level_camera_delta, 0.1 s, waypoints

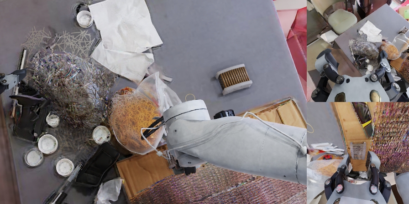R 62 1022 161, 0 100 2, 31 2 -95, 49. L -296 804 308, 31 56 77, 92 1 -38, 120. Camera 1052, 0 96 27, 100 0 0

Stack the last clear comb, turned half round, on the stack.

R505490500500500500499
